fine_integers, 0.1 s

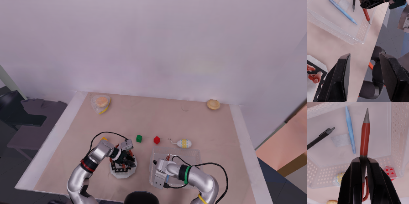R 285 -77 126, 28 -9 -96, 29 96 0, 8. L 279 80 201, -9 -74 -66, -82 -32 47, 36. Camera -46 -31 991, 68 3 -73, 6 -100 1
28528,-7700,12632,4205,28178,-663,781,27852,7976,20056,20386,-11257,3981,3605

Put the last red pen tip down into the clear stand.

27669,-5470,13966,1642,27241,-537,0,27837,6718,20001,20153,-10439,3060,3646
